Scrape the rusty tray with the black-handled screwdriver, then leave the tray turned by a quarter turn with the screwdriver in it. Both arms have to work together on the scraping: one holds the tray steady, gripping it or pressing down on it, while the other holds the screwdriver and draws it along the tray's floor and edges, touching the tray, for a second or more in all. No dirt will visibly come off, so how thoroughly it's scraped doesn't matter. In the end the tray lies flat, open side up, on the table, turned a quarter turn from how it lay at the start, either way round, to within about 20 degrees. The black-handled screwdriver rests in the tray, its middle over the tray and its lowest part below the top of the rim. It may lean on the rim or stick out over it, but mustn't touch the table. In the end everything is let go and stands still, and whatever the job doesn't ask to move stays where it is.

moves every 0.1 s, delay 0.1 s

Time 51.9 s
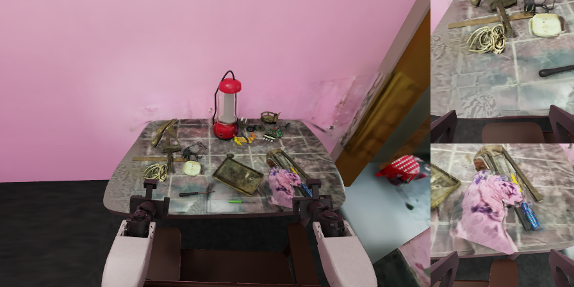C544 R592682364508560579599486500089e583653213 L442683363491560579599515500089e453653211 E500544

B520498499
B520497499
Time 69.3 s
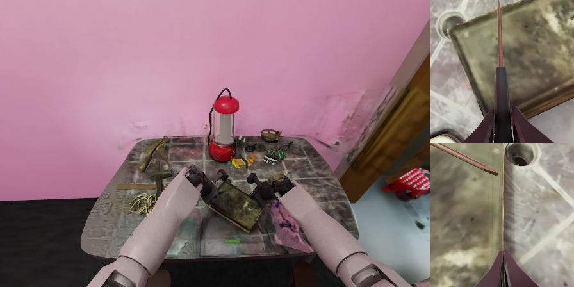C544 R546713383454580539563499578002e590637261 L503701375540588525552501415018e448639259 E500544

R500506479498517501498 L494502486502495497490
R498507480499518501498 L496501486502496496490
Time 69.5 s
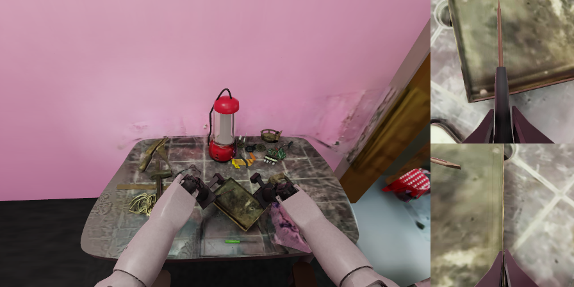C544 R550714379463581546576498565002e589642252 L499703371540587528557500418018e447643252 E500544

R493503483500518502498 L496498488503495496490
R489498486501518502498 L494498488503494496490
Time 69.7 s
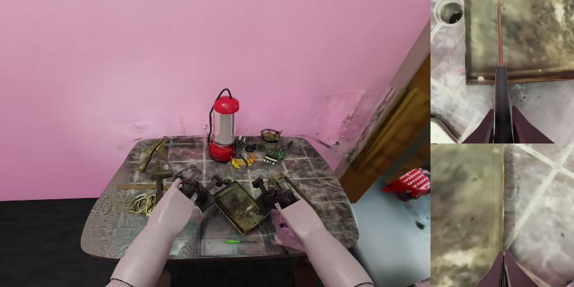C544 R551715376470581550584498554002e586645245 L499702369542585532559501419018e447644248 E500544

R488497486500518502498 L495501485503495496490
R487499486500518502498 L496502484503496496490
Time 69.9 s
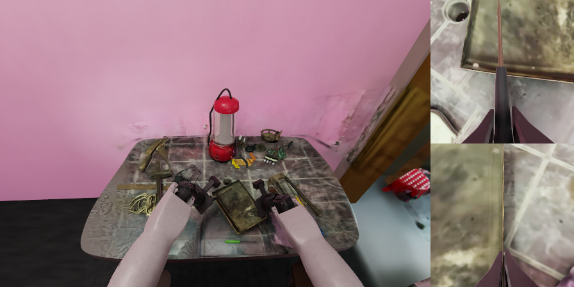C544 R551715374477581555591498541002e580648240 L497702367543583535563501422018e446646243 E500544

R486500485500518502498 L496501485503495496490
R485499486501518502498 L499500491502497497490e508506483
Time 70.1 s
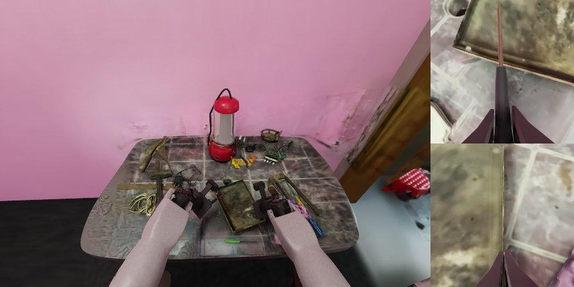C544 R551715371485581557596498528002e573649235 L495702364543582538565501424018e446648238 E500544

R483499486501518502498 L503500496e509503493
R481499487501518502498 L505499500
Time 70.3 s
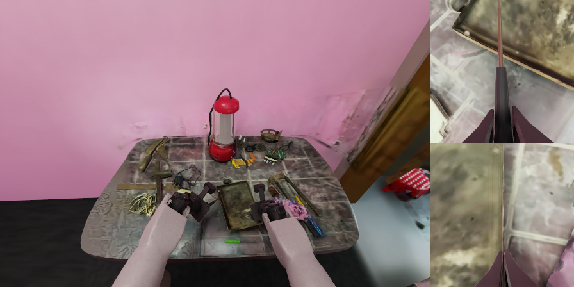C544 R550715369491581559598497518002e567650232 L495703363544581539566500425018e447648236 E500544

R481498488501518502498 L504496503
R480496489501518503498e464497489 L501497502
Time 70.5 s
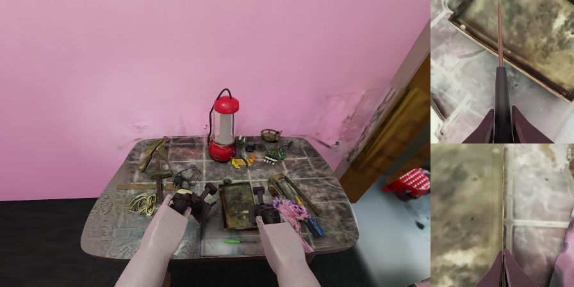C544 R548716365502581559600497501002e556650227 L496703362544581539566500425018e448649235 E500544

R483495495501511503498e488499495 L500498502e502500501
R490496501e506501500 L500498502e502500501
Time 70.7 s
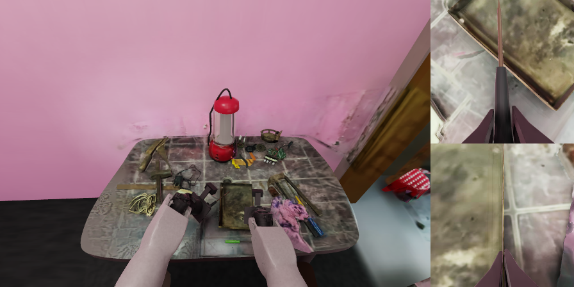C544 R544715363505581559600499493002e552650226 L496703362544581539566500425018e448649235 E500544

R500496500502508499498
R508496502502509497498e498500500 Le501500501
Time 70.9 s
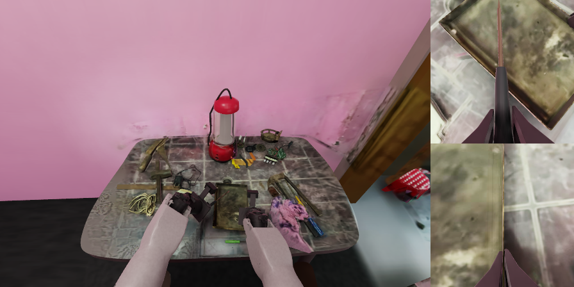C544 R542715362505581558600501490002e551650225 L496702363544581539566500425018e448649235 E500544

R498496502501503499498e506501501 Le501500501
R488497503501498502498e513502502 Le501500501
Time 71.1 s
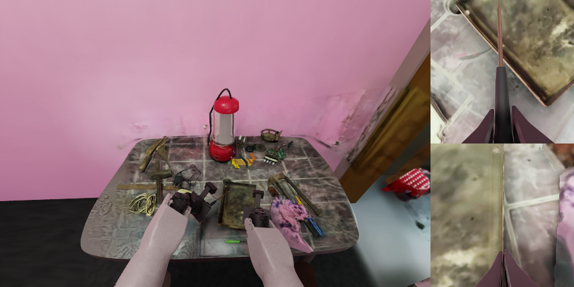C544 R543716362509581558599499485002e552650225 L496702363544581539566500425018e449649235 E500544

R498495501502508499498
R504494503502509498498e497499502 Le500500501
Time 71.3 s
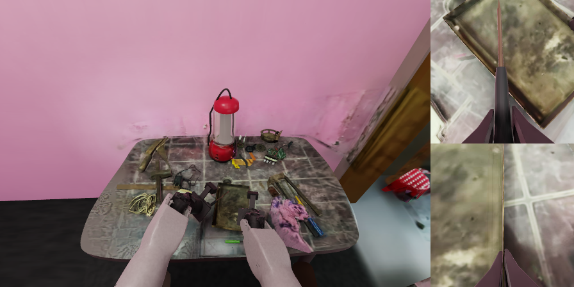C544 R542716361511581558598500482002e552650225 L496702363544581539566500425018e449649235 E500544

R499496503501504499498e506501503 Le500500501
R486497500501506502498
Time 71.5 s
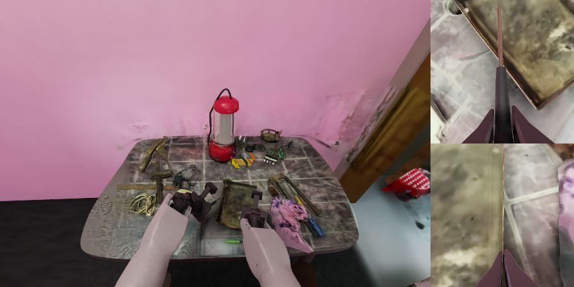C544 R541716361514581557597499477002e552650225 L496702363544581539566500425017e449649235 E500544

R499495502502508499498e497499502 Le500500501
R499494503502504499498e507501503 Le500500501
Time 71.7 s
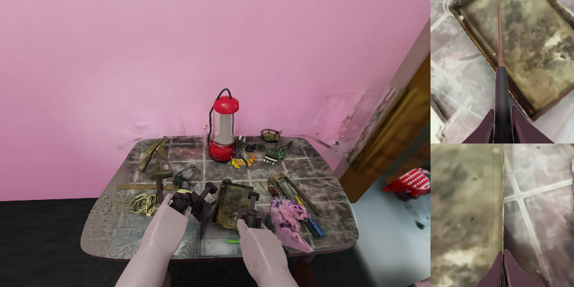C544 R542716360518581556596498472002e552650225 L496702363544581539566500425017e449649235 E500544

R489497501502506501498
R501496502502508499498e496499504 Le500500501
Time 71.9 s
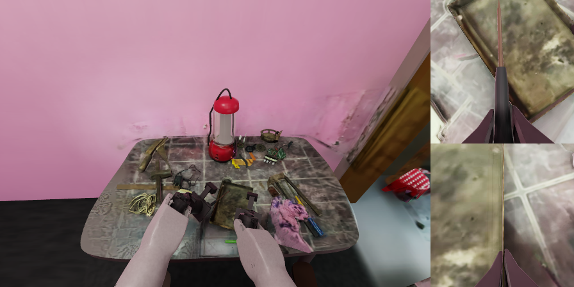C544 R540716359519581556595500468002e551650226 L496702363544581539566500425017e449649235 E500544

R499495503501504499498e505500506 Le500500501
R492495506e513501506 Le500500501
